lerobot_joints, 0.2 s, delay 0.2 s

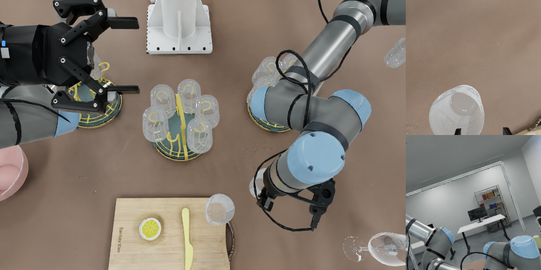R joints 61 -36 63 36 128 69, 594 -65 539, 1 100 0, 94 -1 -33, 87. L joints -54 -146 -60 -93 -126 -104, 696 205 139, -6 3 -100, 86 -51 -6, 50. Camera 834 -16 815, -40 9 -91, 7 100 7
{"right_j1.pos": 61.5, "right_j2.pos": -35.8, "right_j3.pos": 62.8, "right_j4.pos": 35.6, "right_j5.pos": 128.2, "right_j6.pos": 69.1, "right_grip.pos": 100, "left_j1.pos": -53.7, "left_j2.pos": -146.4, "left_j3.pos": -59.5, "left_j4.pos": -92.6, "left_j5.pos": -125.9, "left_j6.pos": -104.2, "left_grip.pos": 57}

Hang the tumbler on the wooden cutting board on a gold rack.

{"right_j1.pos": 61.5, "right_j2.pos": -35.8, "right_j3.pos": 62.8, "right_j4.pos": 35.6, "right_j5.pos": 128.2, "right_j6.pos": 69.1, "right_grip.pos": 100, "left_j1.pos": -52.8, "left_j2.pos": -146.3, "left_j3.pos": -55.1, "left_j4.pos": -97.7, "left_j5.pos": -125.5, "left_j6.pos": -105.2, "left_grip.pos": 42}
